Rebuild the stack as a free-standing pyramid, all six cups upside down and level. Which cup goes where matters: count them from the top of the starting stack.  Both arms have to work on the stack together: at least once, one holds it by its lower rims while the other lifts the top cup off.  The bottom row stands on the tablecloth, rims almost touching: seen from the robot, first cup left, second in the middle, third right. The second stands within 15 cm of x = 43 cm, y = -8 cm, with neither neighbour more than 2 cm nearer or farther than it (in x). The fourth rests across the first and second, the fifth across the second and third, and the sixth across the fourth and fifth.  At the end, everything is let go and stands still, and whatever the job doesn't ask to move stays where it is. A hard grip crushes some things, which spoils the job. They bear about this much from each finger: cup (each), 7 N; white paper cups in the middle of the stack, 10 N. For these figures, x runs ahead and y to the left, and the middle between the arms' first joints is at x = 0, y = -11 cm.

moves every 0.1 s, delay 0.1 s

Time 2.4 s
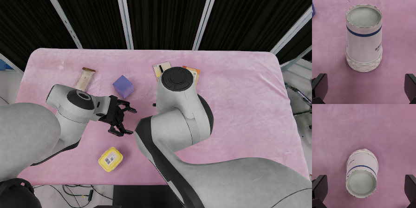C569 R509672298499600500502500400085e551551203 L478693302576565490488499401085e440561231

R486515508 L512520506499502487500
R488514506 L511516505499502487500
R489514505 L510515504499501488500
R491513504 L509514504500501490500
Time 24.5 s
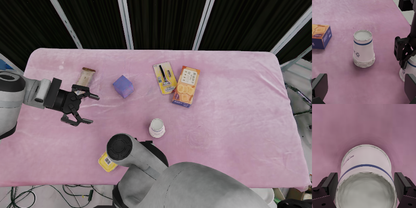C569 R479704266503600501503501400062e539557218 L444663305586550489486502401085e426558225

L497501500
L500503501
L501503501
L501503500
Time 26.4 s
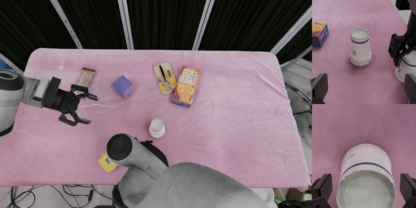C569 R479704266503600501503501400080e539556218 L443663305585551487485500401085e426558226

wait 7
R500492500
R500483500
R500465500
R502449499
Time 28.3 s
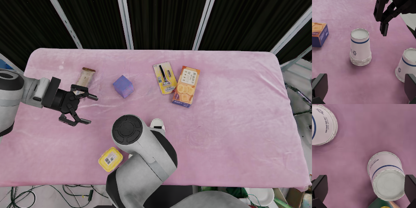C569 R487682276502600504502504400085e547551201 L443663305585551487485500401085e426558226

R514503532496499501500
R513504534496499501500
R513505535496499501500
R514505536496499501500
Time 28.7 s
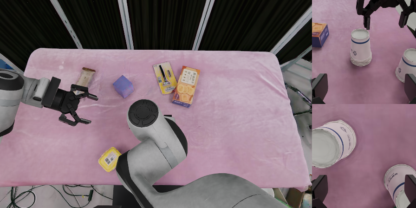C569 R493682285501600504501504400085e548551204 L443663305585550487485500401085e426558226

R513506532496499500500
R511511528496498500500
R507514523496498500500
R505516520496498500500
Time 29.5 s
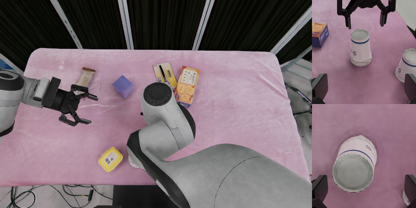C569 R500685296501600501501501400085e548553212 L443663305585550487485500401085e426558226

R499513514
R499515513
R498515513
R498513512
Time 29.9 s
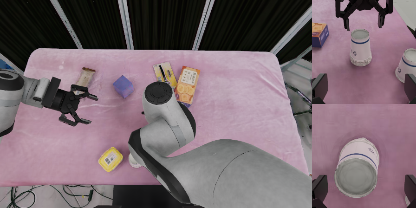C569 R501686297501600501502501400085e548554214 L443663305585550487485500401085e426558225

R498510512
R497508511
R497507511
R497506511
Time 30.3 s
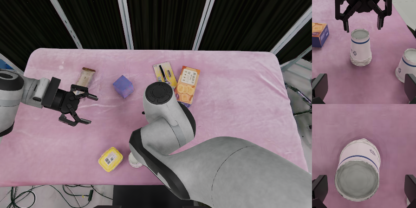C569 R501688297501600501502501400085e547554216 L443663305585550488485500401085e426558225

R497506510
R498506509
R498506506
R499504504
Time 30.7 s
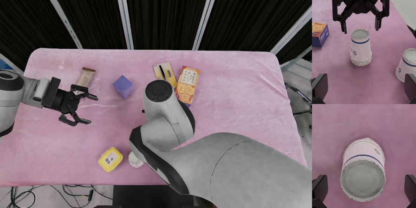C569 R501689299500600500502500400085e547555218 L443663305585550488485500401085e426558225

hold
hold
R500497499
R500497498
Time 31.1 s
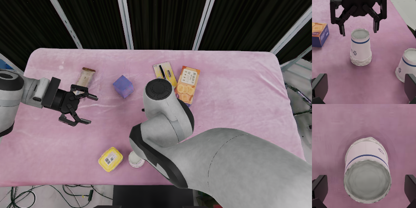C569 R501690300500600500503500400085e547556220 L443663305585550488485500401085e426558225

R501497498
R501498497
R501498497
R501498497
R501498497
R501498497
R501498497
R501499497
R501500497
R501500497
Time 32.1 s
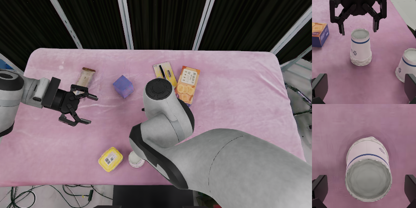C569 R501689300500600500503500400085e547555219 L443663305585550488485500401085e426558225

R500500498
hold
hold
hold
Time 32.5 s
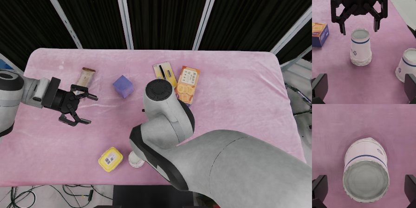C569 R501689300500600500503500400085e547555219 L443663305585550488485500401085e426558225

hold
R499503500500501500476
R499506500500501500476
R499508500500501500480
R499511501500501500490
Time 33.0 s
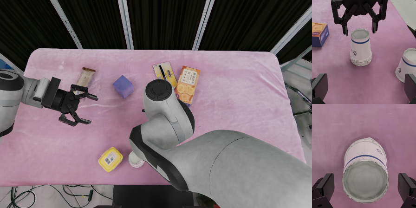C569 R501690299500600500503500400066e547555219 L443663305585550488485500401085e426558225

R498513502
R497514503
R497516504
R497517505
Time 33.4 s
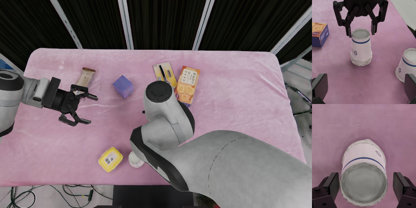C569 R501691299501600500504500400061e547555219 L443663305585550488485500401085e426558225

R497517505
R497517505
R497517506
R497517506
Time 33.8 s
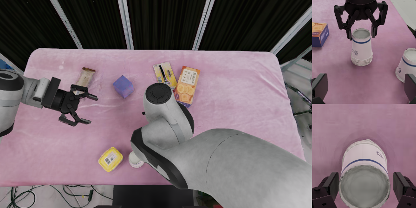C569 R501694298501600500504500400061e547556221 L443663305585550488485500401085e426558225

R498515506
R498514506
R497513506
R497512506
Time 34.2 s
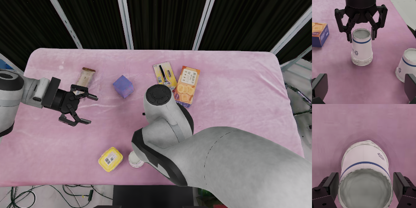C569 R501696299501600500504500400061e546557223 L443663305585550488485500401085e426558225

R497512506
R497512506
R497512506
R497512505
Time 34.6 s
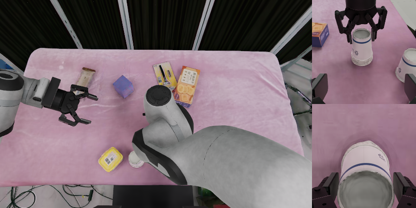C569 R501697299500600500504500400061e546557224 L443663305585550488485500401085e426558225

R497513505
R497513505
R497513505
R497513506
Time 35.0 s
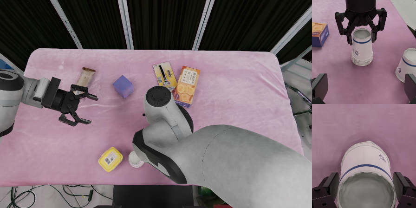C569 R501698299500600500504500400061e546558225 L443663305585550488485500401085e426558225

R497513506
R497513505
R497514505
R498515505
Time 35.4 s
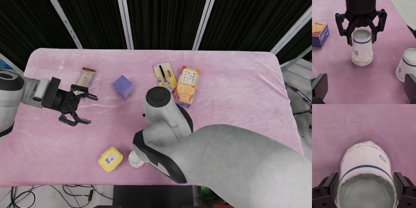C569 R501699299501600500504500400061e546558225 L443663305585550488485500401085e426558225

R498516505
R498517505
R498517505
R498518505
R498519505
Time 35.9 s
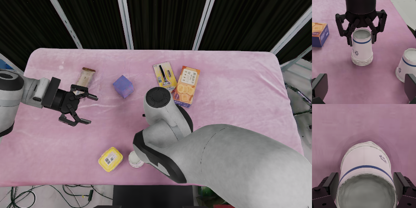C569 R501699299501600500504500400061e546558225 L443663305585550488485500401085e426558225

R498520505
R500500500500500500500
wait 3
R500499500
R500498500
R500495500
R500492500
R500487499
R500483499
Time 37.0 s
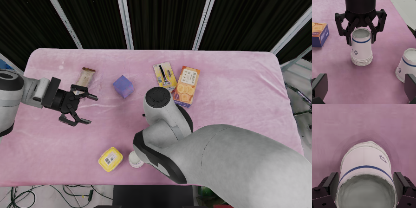C569 R501698299501600501504501400061e546558225 L443663305585550488485500401085e426558225

R500477498
R499472498
R499465498
R499459498
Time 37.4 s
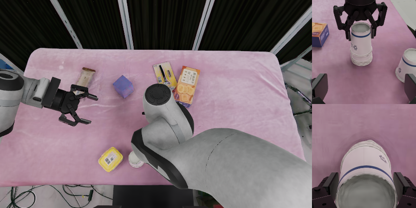C569 R501693299501600501504501400061e547556220 L443663305585550488485500401085e426558225

R499451499
R499446499
R499459500
R499474500
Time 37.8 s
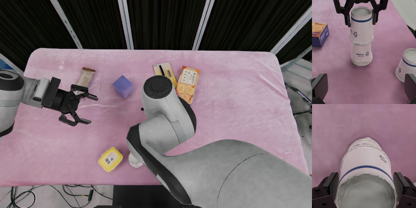C569 R501680299501600501504501400061e548553212 L443663305585550488485500401085e426558225

R499489500
R498499500
R498502501
R498502501
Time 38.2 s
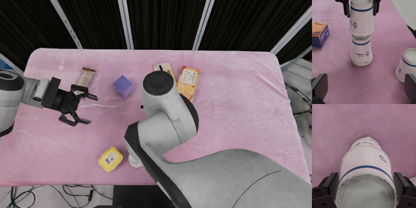C569 R502675298502600502504502400061e549552207 L443663305585550488485500401085e426558225

R498502502
R498502503
R498501504
R498501504
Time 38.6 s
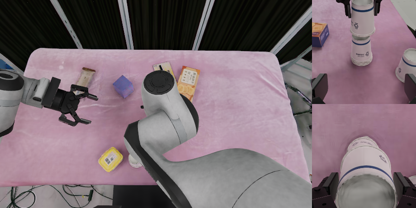C569 R501675298501600501504501400061e549552207 L443663305585550488485500401085e426558225

R498500503
R499500502
hold
hold
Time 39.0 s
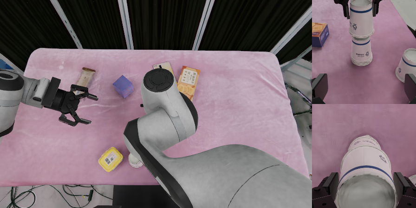C569 R501675299501600500504500400061e549552209 L443663305585550488485500401085e426558225

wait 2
R500500490
R499500480
R498501466
R499502453
R501501450
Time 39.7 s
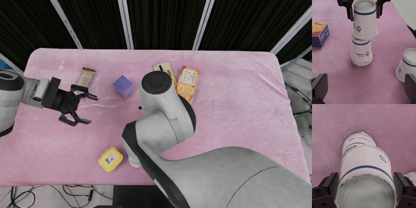C569 R499676295500600498504498400061e549552207 L443663305585550488485500401085e426558225

R502508450503501499500
R503515452504502499500
R503520459505503499500
R503529463504503500500
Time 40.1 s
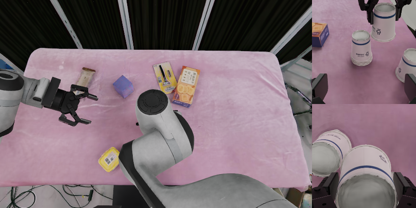C569 R498679282501600496506496400061e549551201 L443663305585550488485500401085e426558225

R503534467504503500500
R503534472504503500500
R502535475504503500500
R500533479504503500500
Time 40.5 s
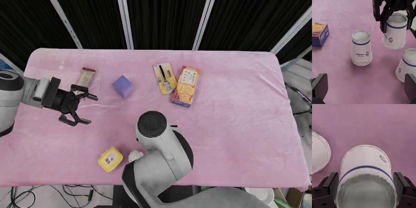C569 R499687274502600497505497400061e548550200 L443663305585550488485500401085e426558225

R500530482503502500500
R500523486503501500500
R499519490503501501500
R499517494504501501500
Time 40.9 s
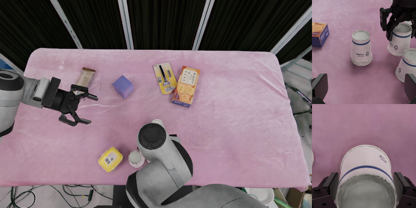C569 R499696268502600497504497400061e547551204 L443663305585550488485500401085e426558225

R499515495504501500500
R499515495503501500500
R499514495503501500500
R499513496503501500500
